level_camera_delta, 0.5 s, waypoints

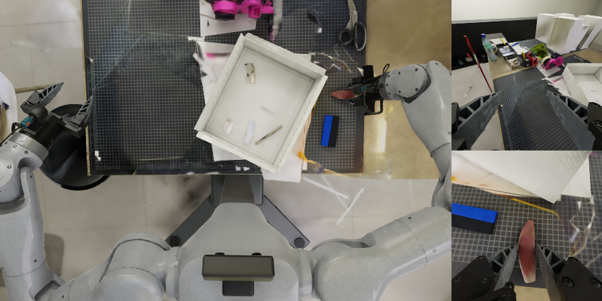R 346 1032 95, -41 91 -2, -6 0 100, 28. L -383 767 73, 34 57 75, 91 0 -41, 76. Camera 1049, -3 100 -8, 100 3 0

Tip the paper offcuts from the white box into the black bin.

R500459499500500500517 L632504538501546516490
